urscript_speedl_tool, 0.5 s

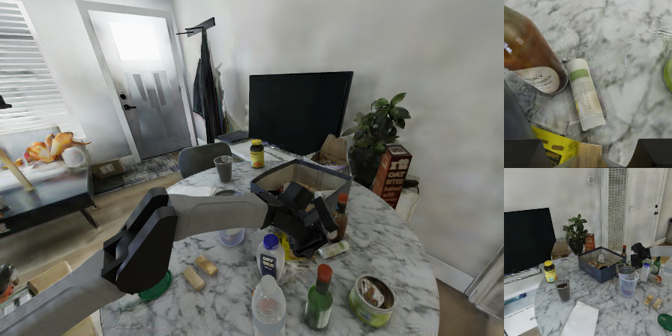R 139 490 391, 65 74 13, 4 14 -99, 24. Camera 511, -2 45 89, 100 5 0

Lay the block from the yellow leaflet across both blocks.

speedl(in_tool([0.065, 0.013, -0.096, 0.04, -0.08, -0.03]), a=5)
rq_move(255)
